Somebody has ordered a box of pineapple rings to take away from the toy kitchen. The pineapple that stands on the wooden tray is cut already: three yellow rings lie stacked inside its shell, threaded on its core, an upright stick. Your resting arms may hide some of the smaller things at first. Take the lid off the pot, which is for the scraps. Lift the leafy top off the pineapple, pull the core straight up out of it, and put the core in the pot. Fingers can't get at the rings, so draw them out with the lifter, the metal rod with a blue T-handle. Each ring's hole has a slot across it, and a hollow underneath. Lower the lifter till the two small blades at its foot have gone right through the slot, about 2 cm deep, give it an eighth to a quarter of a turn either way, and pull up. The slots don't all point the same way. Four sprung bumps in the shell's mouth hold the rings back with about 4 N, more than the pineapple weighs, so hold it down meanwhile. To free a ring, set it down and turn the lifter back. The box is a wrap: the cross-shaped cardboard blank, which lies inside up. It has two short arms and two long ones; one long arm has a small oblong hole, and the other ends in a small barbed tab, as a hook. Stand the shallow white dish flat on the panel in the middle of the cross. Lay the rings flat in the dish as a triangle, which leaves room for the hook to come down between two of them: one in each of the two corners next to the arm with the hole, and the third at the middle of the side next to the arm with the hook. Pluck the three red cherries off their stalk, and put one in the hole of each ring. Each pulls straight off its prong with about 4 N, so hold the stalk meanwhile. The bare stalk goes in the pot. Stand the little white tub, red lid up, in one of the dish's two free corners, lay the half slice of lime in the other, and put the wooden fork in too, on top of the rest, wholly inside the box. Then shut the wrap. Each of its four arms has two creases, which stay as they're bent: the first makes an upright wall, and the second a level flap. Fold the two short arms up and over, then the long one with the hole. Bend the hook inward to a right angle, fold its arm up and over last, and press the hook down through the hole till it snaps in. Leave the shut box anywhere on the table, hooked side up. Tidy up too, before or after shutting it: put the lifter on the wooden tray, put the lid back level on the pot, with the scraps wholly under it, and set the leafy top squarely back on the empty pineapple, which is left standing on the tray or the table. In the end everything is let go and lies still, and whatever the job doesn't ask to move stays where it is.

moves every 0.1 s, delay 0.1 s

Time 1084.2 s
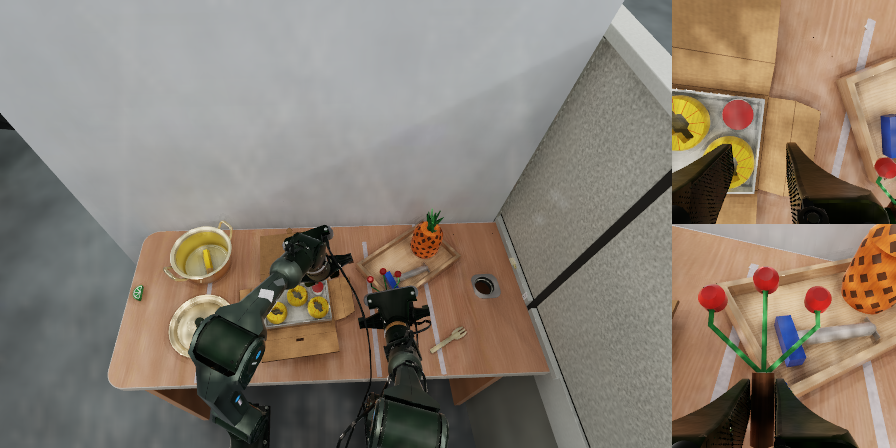C556 R534733350499565576597484516014 L496723360515597520594480528034

R492502508503489495500 L534505498494497497500
R492500508504490495500 L530505497495498497500
R494499506503492497500 L522505496496499498500
R495499506503493497500 L518505496496499499500
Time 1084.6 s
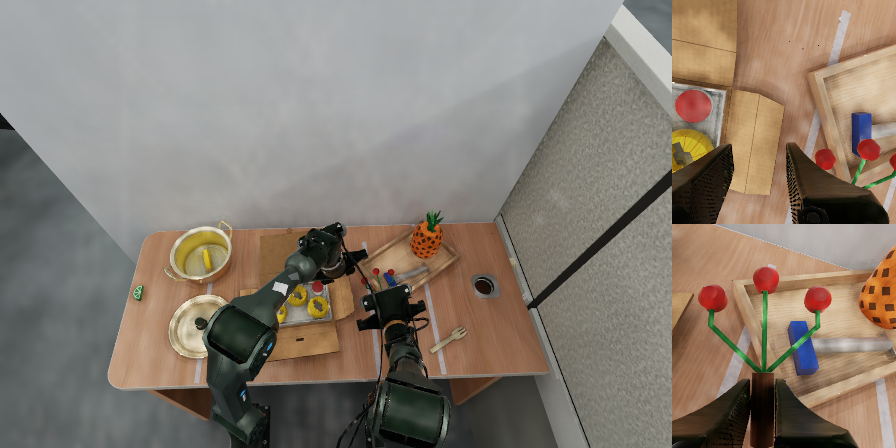C556 R532735352494565576594479525014 L504723362518597518592477531034

R495499506503494498500 L516505496496499499500
R495498506503495498500 L515505496496499499500
R496497506503495498500 L513505495496500499500
R496497506503496498500 L512505495497500500500
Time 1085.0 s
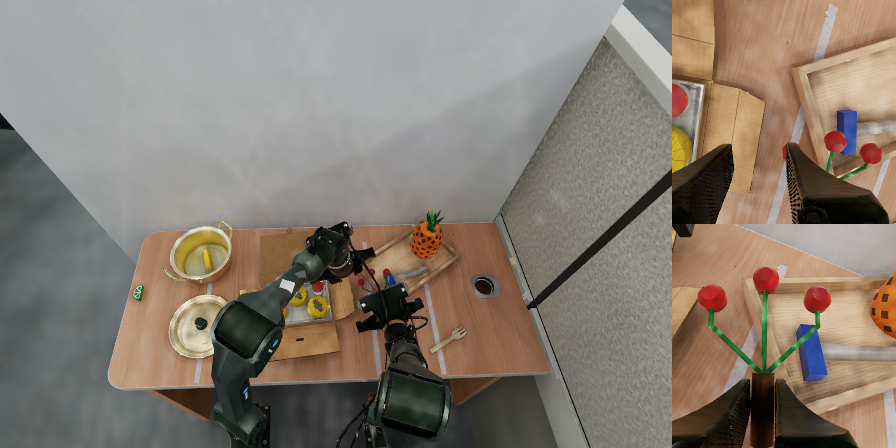C556 R531736353491565576592476531014 L509723362520596517591475533034

R496497506503496499500 L511505496497500500500
R496497506503496499500 L511505496497500500500
R497496506504497499500 L509505496497500500500
R497495506504497499500 L506504495497500500500
